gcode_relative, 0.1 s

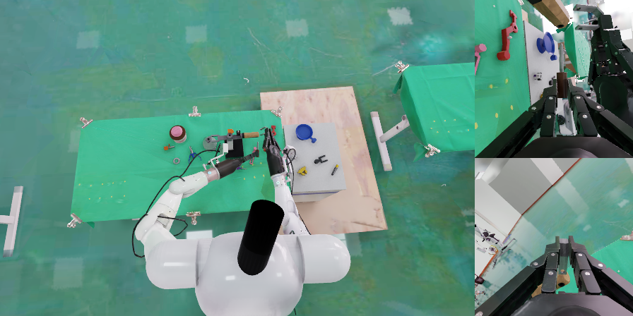R 554 -138 259, 99 12 -7, 4 -73 -68, 13. L 455 -75 204, 46 -82 -33, -6 -41 91, 14. Camera 55 30 1415, 30 -1 -95, -3 -100 0

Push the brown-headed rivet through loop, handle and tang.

T1 G91 G1 X0.0 Y0.0 Z0.0 A0.0 B0.0 C0.0 S0.0
T2 G91 G1 X2.8 Y-2.2 Z2.3 A-1.6 B0.5 C1.5 S0.0
